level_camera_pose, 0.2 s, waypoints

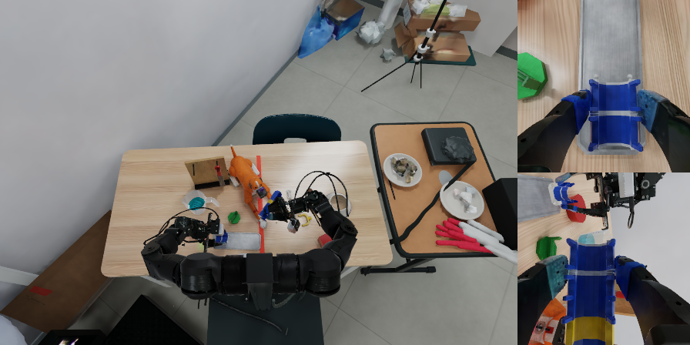R 10 1111 387, -95 26 -19, -28 -95 14, 38. L -160 1227 329, 69 72 -3, -5 1 -100, 38. Camera 1276, -1 89 46, 100 1 0
R502778347405526481472405514038 L460807332569572497495501400038

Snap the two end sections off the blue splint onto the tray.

R502778347405525481472405514000 L460808332569572498496501400000
